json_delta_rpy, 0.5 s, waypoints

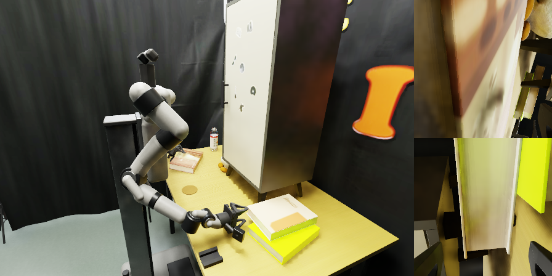R 300 -304 66, 99 7 -12, -12 0 -99, 60. L 213 391 46, 68 -61 -42, 36 -22 91, 82. Camera -110 -893 672, 35 87 -34, 93 -37 0

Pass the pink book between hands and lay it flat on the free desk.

{"right": {"position": {"x": -1.8, "y": -1.0, "z": -3.7}, "rotation": {"roll": -0.4, "pitch": 0.8, "yaw": -0.4}, "grip": 0.66}, "left": {"position": {"x": -36.0, "y": 40.1, "z": 17.5}, "rotation": {"roll": 1.5, "pitch": 1.3, "yaw": 0.6}, "grip": 1.00}}
